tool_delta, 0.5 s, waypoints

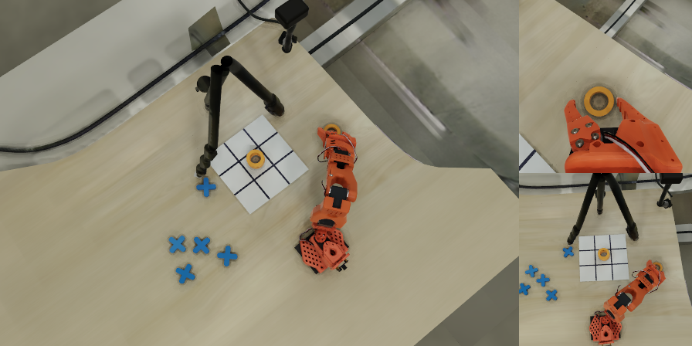R 183 1140 411, 13 77 62, 98 1 -21, 50. Camera 1166, 0 96 26, 100 0 0

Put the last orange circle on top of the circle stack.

R493501515500500500475
